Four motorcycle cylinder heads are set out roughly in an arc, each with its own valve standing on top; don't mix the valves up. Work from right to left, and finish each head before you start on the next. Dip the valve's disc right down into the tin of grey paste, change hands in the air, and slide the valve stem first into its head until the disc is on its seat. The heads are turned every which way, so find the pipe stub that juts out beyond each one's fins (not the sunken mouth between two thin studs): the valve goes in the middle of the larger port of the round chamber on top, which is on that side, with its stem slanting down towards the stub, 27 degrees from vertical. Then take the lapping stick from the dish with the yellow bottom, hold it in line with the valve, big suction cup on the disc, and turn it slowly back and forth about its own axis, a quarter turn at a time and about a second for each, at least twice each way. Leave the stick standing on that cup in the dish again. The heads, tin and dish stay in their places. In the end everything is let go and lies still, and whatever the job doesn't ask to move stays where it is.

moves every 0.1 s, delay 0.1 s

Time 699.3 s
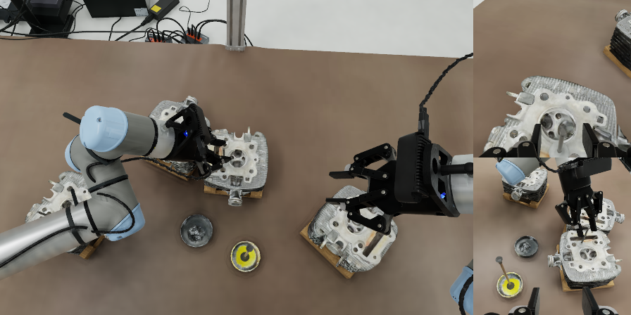C566 R544625288436574522523490597044 L499670325568571520529500404044

L499499500500500500460
L499500500
L499501501500500500470
L499501501500500500485
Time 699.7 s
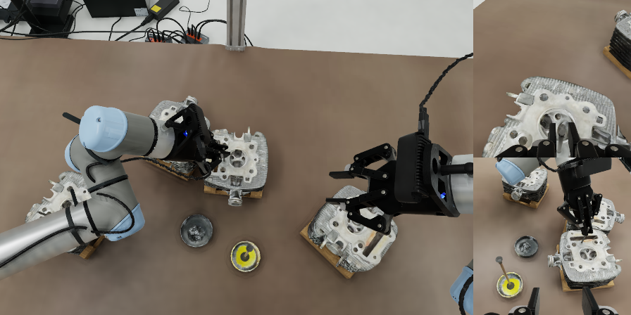C566 R544625288436574522523490597044 L499670325568571520529500404006

L500501501500500500495
L500501501500500500495
L500490501500500501495
L500479501
L493468484
L486458467
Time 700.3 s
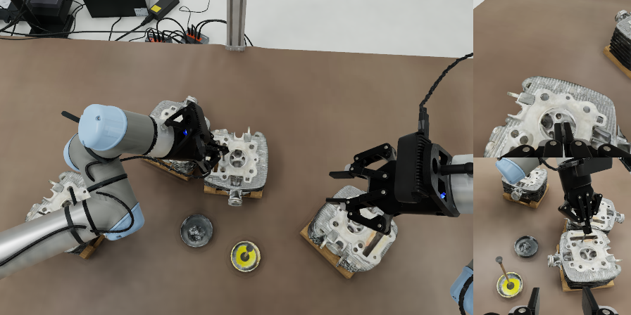C566 R544625288436574522523490597044 L499667325567571520529500404006

L479455452
L475453441
L473453435
L472452432
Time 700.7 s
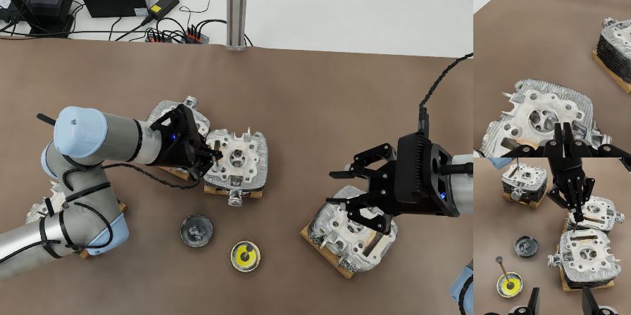C566 R544625288436574522523490597044 L494657314567571520529500404006

L471452431
L471452431
L478463447
L485474463
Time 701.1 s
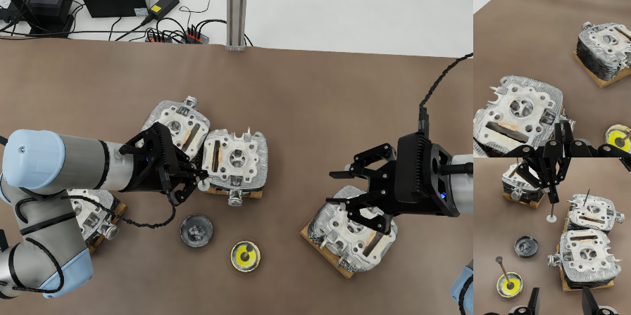C566 R544625288436574522523490597044 L487646298567571520529500404006

L492484479
L496492489
L499496495
hold
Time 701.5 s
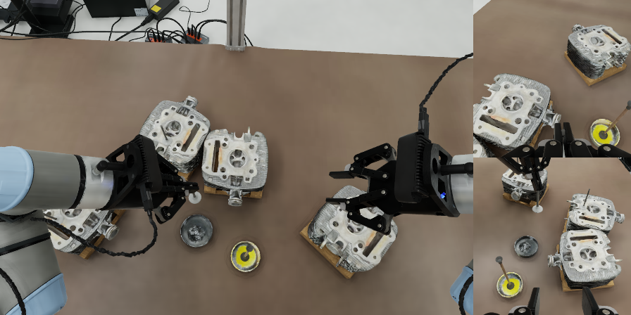C566 R544625288436574522523490597044 L484642292567571520529500404006

L502502502
L502503504
L502503504
L502502504
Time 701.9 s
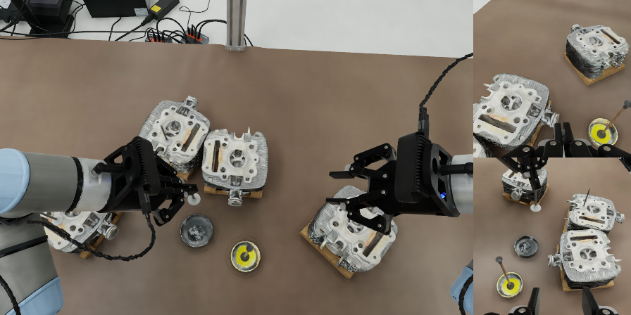C566 R544625288436574522523490597044 L484642292567571520529500404006

L502501503
L501500502
hold
hold
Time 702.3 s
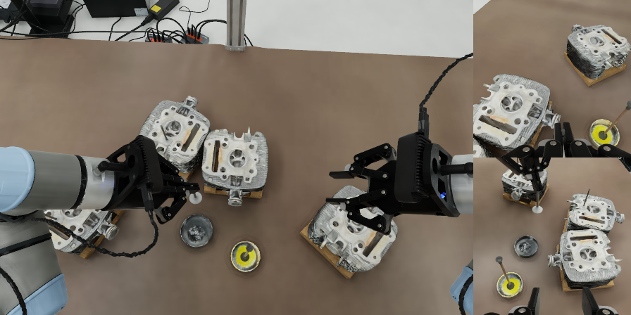C566 R544625288436574522523490597044 L485642293567571520529500404006

hold
hold
hold
hold
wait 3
